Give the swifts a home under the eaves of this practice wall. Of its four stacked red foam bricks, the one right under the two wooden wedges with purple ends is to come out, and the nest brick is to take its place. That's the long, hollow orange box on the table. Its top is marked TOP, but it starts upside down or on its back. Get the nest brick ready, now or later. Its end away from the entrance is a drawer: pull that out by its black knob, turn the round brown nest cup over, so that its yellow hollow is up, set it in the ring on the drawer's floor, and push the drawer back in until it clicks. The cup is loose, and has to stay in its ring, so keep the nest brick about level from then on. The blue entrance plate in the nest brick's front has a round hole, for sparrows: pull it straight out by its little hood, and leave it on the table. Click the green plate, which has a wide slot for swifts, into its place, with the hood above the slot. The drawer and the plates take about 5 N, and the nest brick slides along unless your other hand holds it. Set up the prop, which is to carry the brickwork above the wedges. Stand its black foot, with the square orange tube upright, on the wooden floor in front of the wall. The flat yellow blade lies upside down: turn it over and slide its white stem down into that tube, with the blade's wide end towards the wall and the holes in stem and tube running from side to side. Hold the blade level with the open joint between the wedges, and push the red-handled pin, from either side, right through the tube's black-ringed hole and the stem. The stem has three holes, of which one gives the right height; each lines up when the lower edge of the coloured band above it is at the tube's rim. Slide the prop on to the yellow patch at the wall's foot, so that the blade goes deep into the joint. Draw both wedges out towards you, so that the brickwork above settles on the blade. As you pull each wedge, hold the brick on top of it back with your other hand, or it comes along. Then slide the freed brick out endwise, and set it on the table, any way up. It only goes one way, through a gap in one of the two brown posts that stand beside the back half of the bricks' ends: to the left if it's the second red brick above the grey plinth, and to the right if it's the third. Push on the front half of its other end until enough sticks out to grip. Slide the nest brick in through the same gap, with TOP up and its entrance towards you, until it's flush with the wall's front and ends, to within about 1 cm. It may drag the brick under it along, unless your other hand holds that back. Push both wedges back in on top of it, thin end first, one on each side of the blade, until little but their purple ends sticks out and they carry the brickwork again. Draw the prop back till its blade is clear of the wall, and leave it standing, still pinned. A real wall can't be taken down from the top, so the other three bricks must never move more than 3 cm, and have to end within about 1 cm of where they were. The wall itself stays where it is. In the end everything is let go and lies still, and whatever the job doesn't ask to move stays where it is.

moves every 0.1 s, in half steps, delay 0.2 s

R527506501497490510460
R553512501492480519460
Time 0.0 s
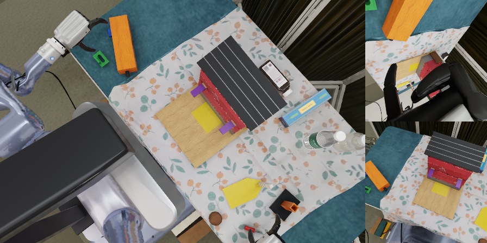C581 R563734199499569572567447552099e515665136 L423726360578562491549448570099e359659318

R572512503484480520480
R567514510481480521500
R566512517480482522500
R565512521478486521500
R560512525478490518500
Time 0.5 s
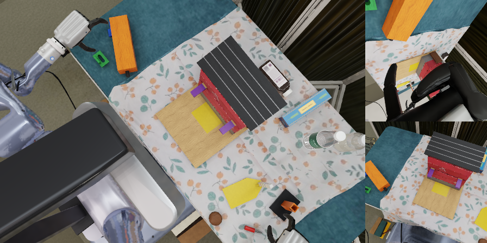C581 R578737201472572564568468566056e523659145 L423726360578562491549448570099e359659318

R550512524479492517500
R539510521482494513500
R529510521485496509500
R519512518488498506500
R514510514491498505500
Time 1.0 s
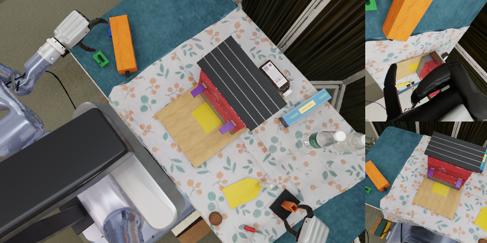C581 R590740207457575550568490573056e529655157 L423726360578562491549448570099e359659318

R511508512493500505500
R512506510492500504500
R510506510492500504500
R510506510493498502500
R510506510495498503500
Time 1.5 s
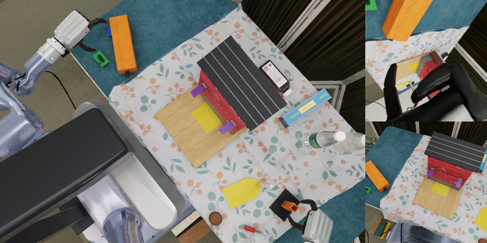C581 R593741210455576546568496573056e531655162 L423726360578562491549448570099e359659318

R506506505
R503502502
hold
hold
hold
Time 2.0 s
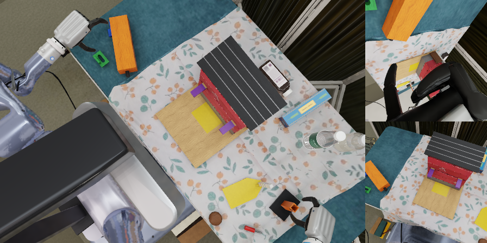C581 R595742211453577544568499574056e532656165 L423726360578562491549448570099e359659318

hold
R500520497
R498536493
R495536493499502502500
R498526493
R501520496
R499520494
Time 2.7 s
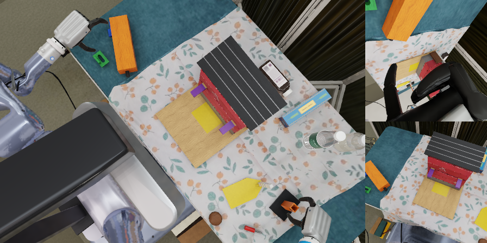C581 R594748210453577543568500574056e532661165 L423726360578562491549448570099e359659318

R498516496
R500510497
R500512497
R501514498
R498516499
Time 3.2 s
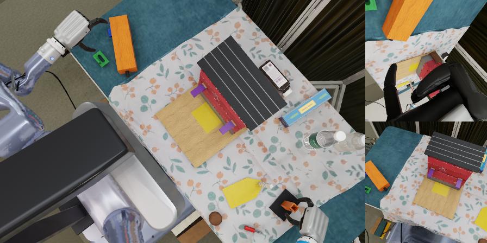C581 R595752209454577544568500573056e532665165 L423726360578562491549448570099e359659318

R498512499
R498504499500500503460
R500500497499500502460
R500502497498498499476
R500500500500500500482
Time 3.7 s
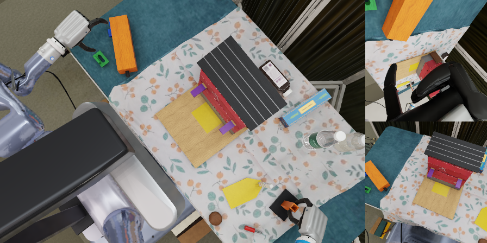C581 R594754209453577544568500573023e531668165 L423726360578562491549448570099e359659318

R498500499500500500483
R498500499500500500483
hold
hold
hold
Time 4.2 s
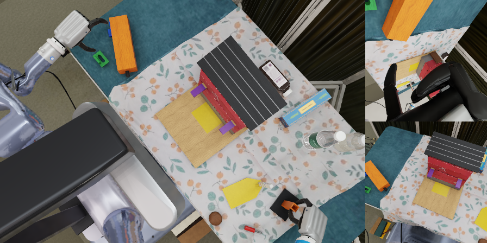C581 R594754209453577543568500573022e531664165 L423726360578562491549448570099e359659318

hold
R492472494
R486444489
R490422497501502496490
R494414508502502491490
R485416529498502486490
R481416543493502479490
R473408568493500477490
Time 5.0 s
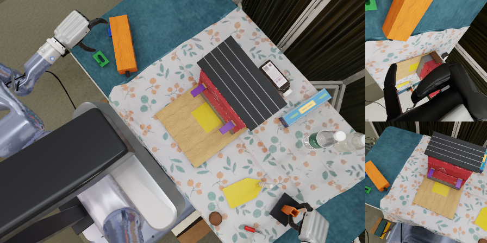C581 R589740207457581539567500574022e529646162 L423726360578562491549448570099e359659318

R469406577490498474490
R458408582489496481490
R449414580488496486490
R449438567489492488490
R448460558493492497490
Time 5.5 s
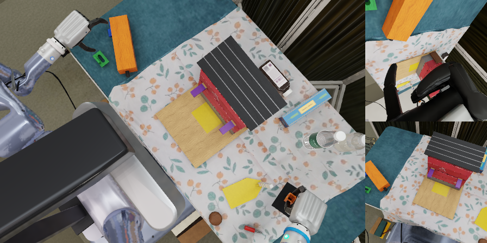C581 R577718226474594524562497579022e521624164 L423726360578562491549448570099e359659318

R451474548491490498490
R448486548493488499490
R447496547493486499490
R444504545492484504490
R465502531496490502490
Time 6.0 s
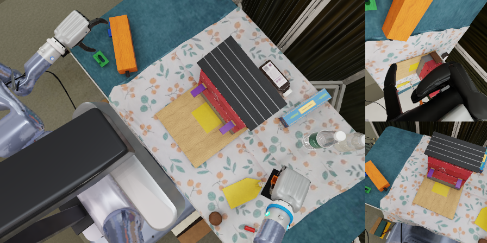C581 R563716237472595512552505585022e516615172 L423726360578562491549448570099e359659318

R466506529496490502490
R455514531493486505490
R442518541494482508490
R462510528496488505490
R463510530498488503490
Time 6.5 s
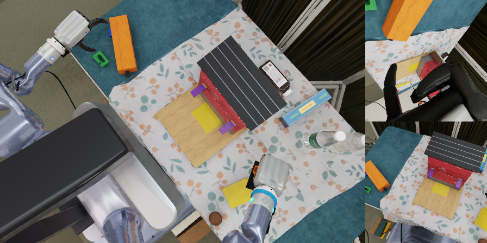C581 R552719243467594503542512590022e516614177 L423726360578562491549448570099e359659318

R454516535496484505490
R440522539495480509490
R460514527498486506490
R465512528498486506490
R456518536497482507490
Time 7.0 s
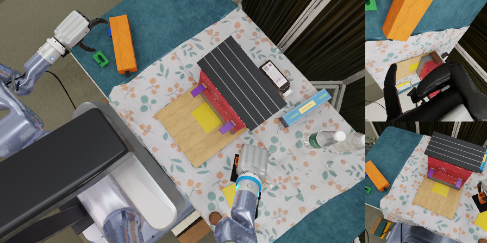C581 R540724250462592494529518594022e518616182 L423726360578562491549448570099e359659318

R443522542497478510490
R465514528498486506490
R468512528499486507490
R457518535500482510490
R445522540498478512490
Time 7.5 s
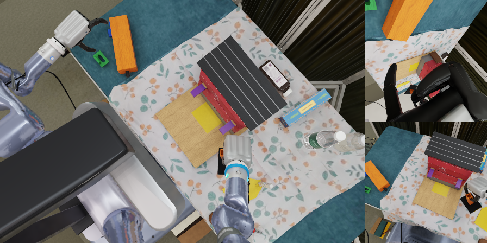C581 R530729257457589485514523596022e522622186 L423726360578562491549448570099e359659318

R446524539499476514490
R446522542500474516490
R458518533501480511490
R454518532503478515490
R447522537504472521490
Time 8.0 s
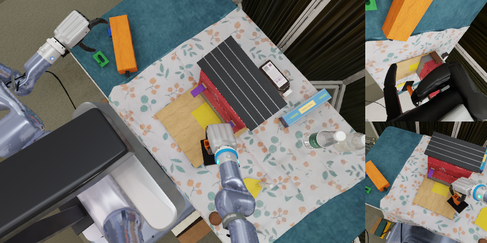C581 R516735266452584474490524597022e530638186 L423726360578562491549448570099e359659318

R462514526503486518490
R463512521505486519490
R460516524508476519490
R450518524509474527490
R447516519510474529490
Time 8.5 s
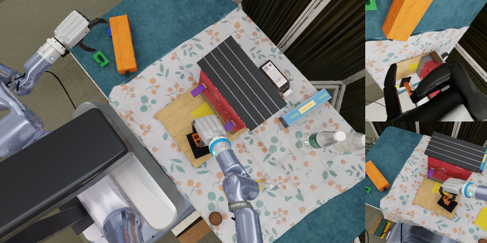C581 R506741272448578466463516592022e533662187 L423726360578562491549448570099e359659318

R456520513510478526490
R461522510508482522490
R475512506503492515490
R483510505503496510490
R489512507505496507490
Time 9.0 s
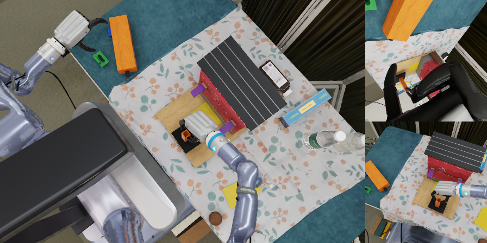C581 R498747274442572461448504585022e530679192 L423726360578562491549448570099e359659318

R491514505502498507490
R491510505
R494506508
R495506506
R495504506
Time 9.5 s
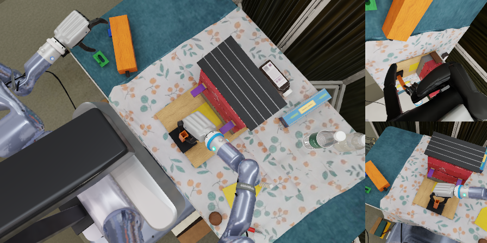C581 R497751274441571461446502584022e528683194 L423726360578562491549448570099e359659318

R498508503
R499512502
R499512502
R499510502
R502510501
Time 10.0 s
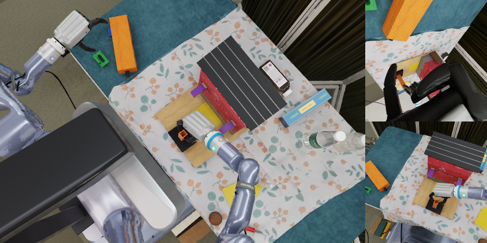C581 R496752275440570462446499584022e527685195 L423726360578562491549448570099e359659318

R503510500
R503510500
R503508500
R503508500
R503508500
R504508498
R504508498
R504508498
R504508498
R504508498
R504508498500500497528
R504508498500500497528
R504508498498500499517
R502502501500500500505
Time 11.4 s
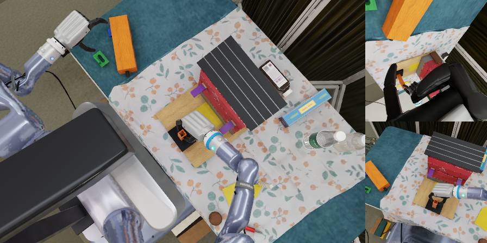C581 R497753275441571462446500584036e527685195 L423726360578562491549448570099e359659318

hold
hold
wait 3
R500472500
R501444498500502500500
R522438482501512498500
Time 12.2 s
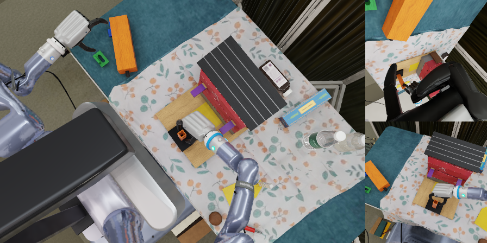C581 R496751275441570461446500584037e527683192 L423726360578562491549448570099e359659318

R542446464502522497500
R553462453502528497500
R556472450504530498500
R545482459502524497500
R547486463502526497500
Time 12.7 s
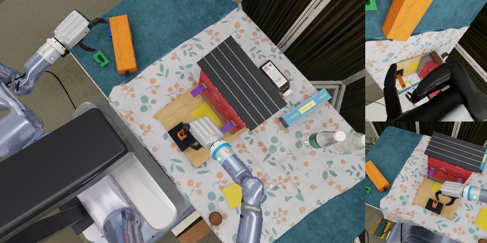C581 R505738266435572475463499593037e531675175 L423726360578562491549448570099e359659318

R554486461502532497500
R546492468500526497500
R547496471501526496500
R556496468501532496500
R546500475500524497500
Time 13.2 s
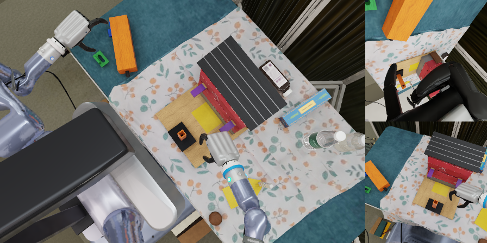C581 R515735259433573490483497598037e529671160 L423726360578562491549448570099e359659318

R546502475498524496500
R554502471498532496500
R544504477498522496500
R542504477498522496500
R554504471498532496500
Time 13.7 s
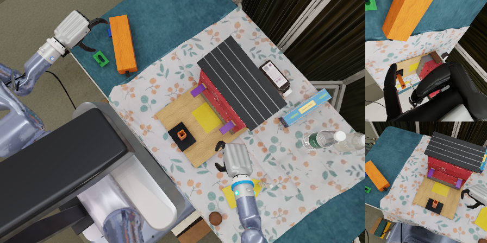C581 R527735253434575506507499600037e525666150 L423726360578562491549448570099e359659318

R570508464498540493500
R569510465498540493500
R566508466498538493500
R564508464495538493500
R562506465495538493500
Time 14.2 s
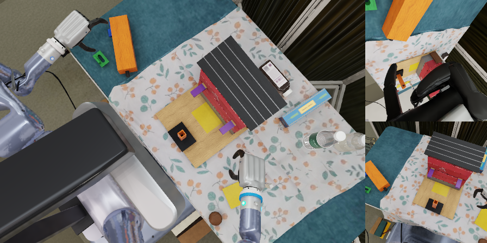C581 R542736246442578525537498593037e524659146 L423726360578562491549448570099e359659318

R562504468495536493500
R561502469497538495500
R558502469497538495500
R554502471494538495500
R552500473492536494500
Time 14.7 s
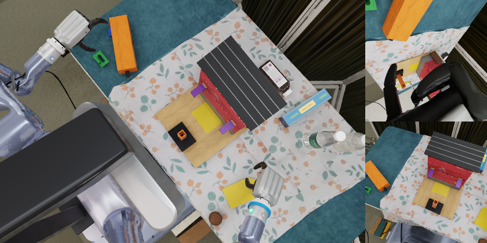C581 R558738238457581539566499575037e526649151 L423726360578562491549448570099e359659318

R531498484495522496500
R525498484497520498500
R527498483495522496500
R528498484495522496500
R516500493497514500500
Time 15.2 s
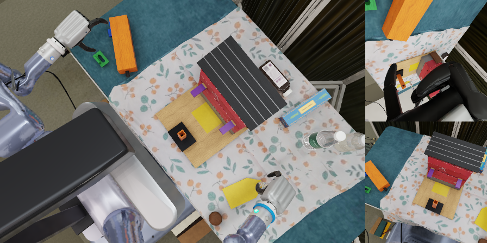C581 R567737232470585544582499557037e528645158 L423726360578562491549448570099e359659318

R513500493497512500500
R515498491497512498500
R515498491497512498500
R512500492498510499500
R512500492498510499500
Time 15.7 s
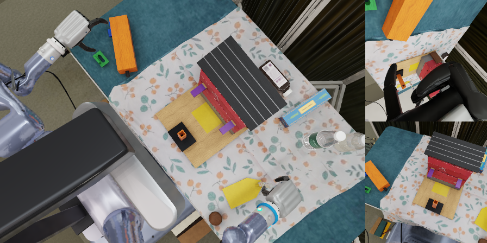C581 R571737230477586545589500546037e530644162 L423726360578562491549448570099e359659318

R512500492496510499500
R511500493496508499500
R505498497
hold
hold
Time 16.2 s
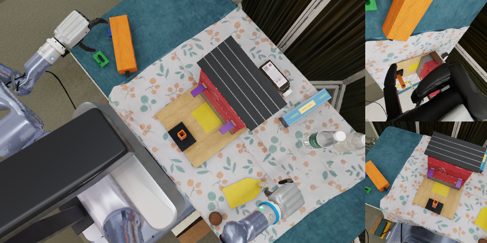C581 R574737229480587545592500540037e531645165 L423726360578562491549448570099e359659318

hold
R501518498
R500534497
R498534496
R500526497
R501520498
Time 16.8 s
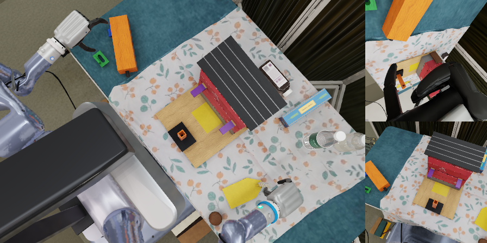C581 R573742229480587545592500540038e531649165 L423726360578562491549448570099e359659318

R500520497
R501518496
R501516498
R501516498
R501516498
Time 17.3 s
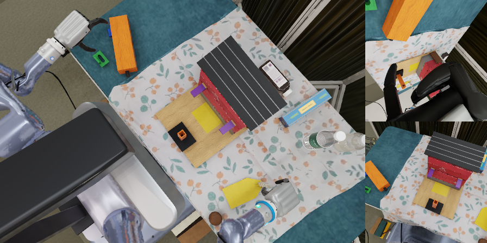C581 R573746229480587545592500540038e532653166 L423726360578562491549448570099e359659318

R500512497
R500506497503502500460
R501502498503500500460
R501502498500500500490
R501502498500500500491
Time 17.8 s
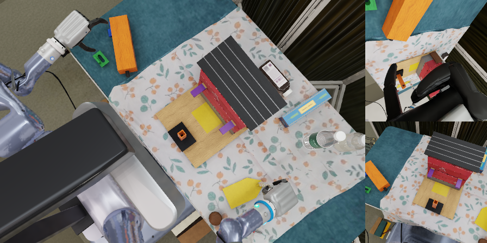C581 R573748228480587545592500540014e532655165 L423726360578562491549448570099e359659318

R501500498500500500491
R500500500500500500491
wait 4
R497474500 L515498481484500498460
R494448501501498496491 L529494464469502493460
R484444510504488485491 L535492456463502491465
R471458510507482478491 L534494458464502494484
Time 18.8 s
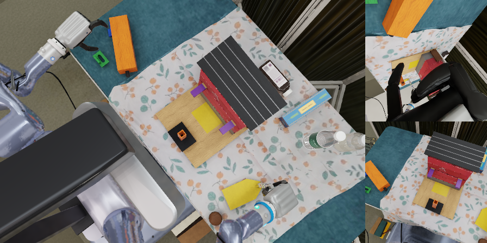C581 R573744228481587545592500540014e532654164 L426725357580558484548455575059e360655318

R460470509510478475491 L535494456462502493495
R457476509510478472491 L534494458462502493500
R453478511511476473491 L532496457464502494500
R453476511511476473491 L532496457464502494500
R454476509510476472491 L535494456464502494500
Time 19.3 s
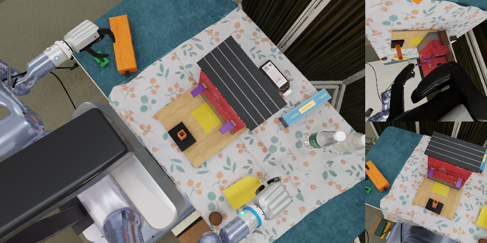C581 R562735231492586550578474557014e529659156 L436723344583541463547482586042e364644319

R454476512510476472491 L534494458464502494500
R453476511512476472491 L535494456465502493500
R454476509512476472491 L534496458465502493500
R454478509510476472491 L535494456462502493500
R454476512510476472491 L535494456464504494500
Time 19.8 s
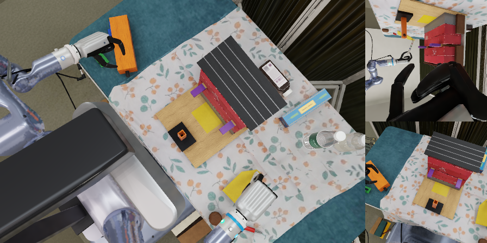C581 R551729234502582557554451568014e525669150 L445722333585520452547508588042e368637320

R454476512512476472491 L535494456465504493500
R453476511512476472491 L533494455465504493500
R453476511510476472491 L533494455465504493500
R453474511510476472491 L535494453467504494500
R453474511512476472491 L535496453465504493500
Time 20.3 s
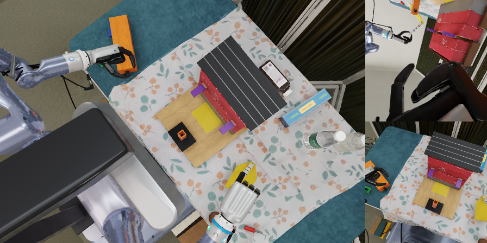C581 R540724236508576565528436572014e523675149 L453720323585498448550531581042e372635321

R453474511512476472491 L537494453462504493500
R453474511512476472491 L535496453465504493500
R453474511511476470491 L535496453465504493500
R453474514510474472491 L535496453465504493500
R450474514511474473491 L536494455465504493500
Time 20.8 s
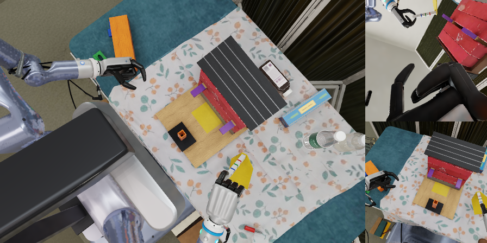C581 R528718239512566574492426567014e522680151 L463718311583473452555554564042e375638324

R452474513512476472491 L535494453465504493500
R452474513512474472491 L535496453465504493500
R452472513510474472491 L535496453465504493500
R452472513511476470491 L535496453466504491500
R453472511512474472491 L535496453465504490500
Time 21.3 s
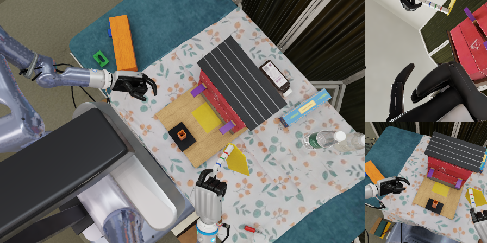C581 R516712242511556582460427555014e524681155 L472717300580452463560568543042e379647328

R454472512512474472491 L536494452463504491500
R453472514512474472491 L536494452465504493500
R452472513511474473491 L535494453465504493500
R453472511510474472491 L535494453466504491500
R453472511511474470491 L536494452465502490500
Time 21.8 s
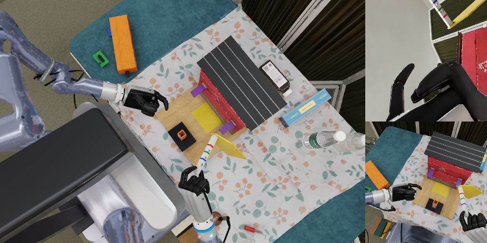C581 R504706245505546589432436537014e527679161 L481715288575437481566573518042e384660331

R472484506507486482491 L536494452463502491500
R490494503504494495491 L535492453463504491500
L535492453465504490500
L535492453466502488500
R497496500 L521496471479502494500
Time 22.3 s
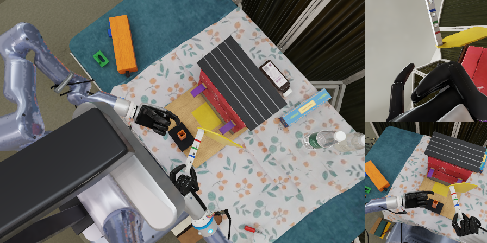C581 R500704246502543590423443528014e529677165 L490714277570429503571570492042e391675330

R498496499 L518496474483502496500
L521496473479500494500
L521494471478502493500
L511496483488502496500
L510498485491500498500
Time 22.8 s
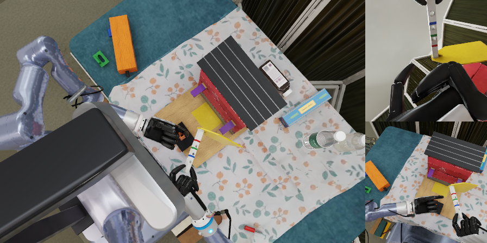C581 R500703246501542591423442528014e529677165 L495713271567427515574564479042e397685327

L511498486488500498500
L511498486488500498500
L510498488491500495500
L510498488490500497500
L508496486493502497500
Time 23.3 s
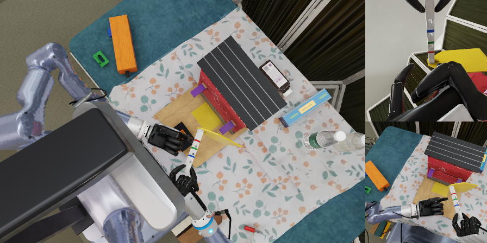C581 R500703246501542591423442528014e529677165 L498712267565428522575560473042e401690325

L508496486491502498500
L506498492
hold
hold
hold
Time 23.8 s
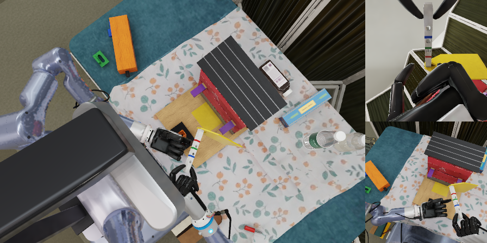C581 R500703246501542591423442528014e529677165 L499712265565428525576558470042e403693323

hold
L516486505
L531474512498498499500
L534470515
L531476512497498500500
L525478510
L521480506
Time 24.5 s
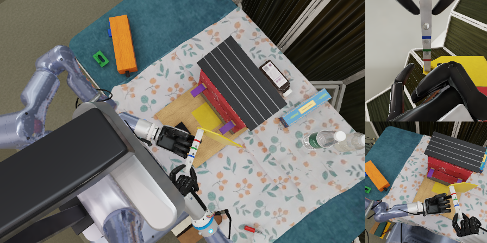C581 R500703246501542591423442528014e529677165 L506706268564428527577557470042e406690324

L512488504502502501460
L503496502502502501460
L500502500500500500491
L500502500500500500491
L500500500500500500491
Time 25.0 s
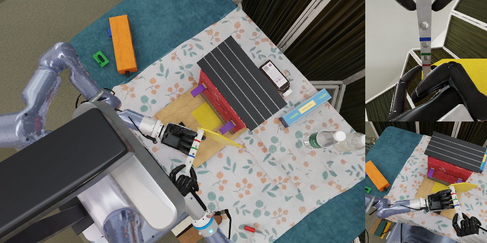C581 R500703246501542591423443528014e529677165 L508704269564428527576557470014e408689325

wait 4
R497500500500500500531
R497500500500500500531
R500500500500500500520
R502502501498502499506
hold
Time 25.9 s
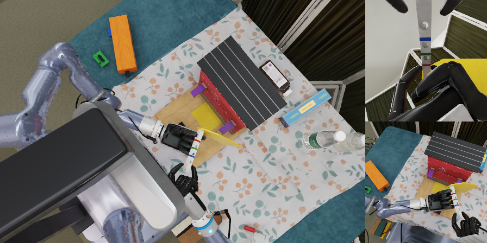C581 R500703246501542591423442527034e529677165 L508704269564428527576557470014e408689325

hold
hold
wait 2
R501488473 L493496499515498494491
R500476446 L488492498530496488491
R507486437497504500500 L486492504533492488491
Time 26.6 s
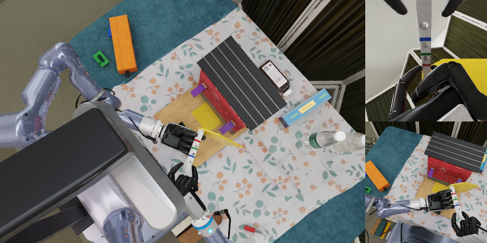C581 R500702245502542591423443528034e529675163 L508704268563426523578557473014e407689325

R516502441494510501500 L486494504532492489491
R527522450489520501500 L487496507530492491491
R535536453486526502500 L487500507533492491491
R525528472489518501500 L491502505519494495491
R526532474489518501500 L491504505517496495491
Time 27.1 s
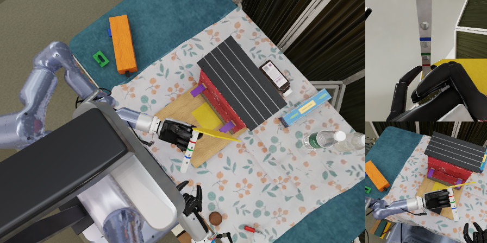C581 R505704231513548587428445541034e526671153 L504703268554416500584553496014e403689326

R537542470487524500500 L488504503525494494491
R531540471489520501500 L491504505522494495491
R531538474489520501500e475506467 L489504507521494496491
R538544469486526502500e473506463 L488508506528494494491
R532538472487522500500 L491506508519494495491
